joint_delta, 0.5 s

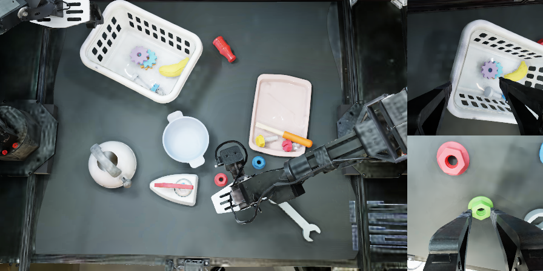R joints 22 17 21 0 49 93, -155 -118 21, 0 1 -100, 35 -93 -1, 23. L joints 49 -22 37 3 44 -39, 251 253 189, 38 -31 -87, -14 -95 28, 61. Camera -200 -29 998, 21 1 -98, 1 -100 -1

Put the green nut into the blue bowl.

R447457430502577435477 L502501495501502502500
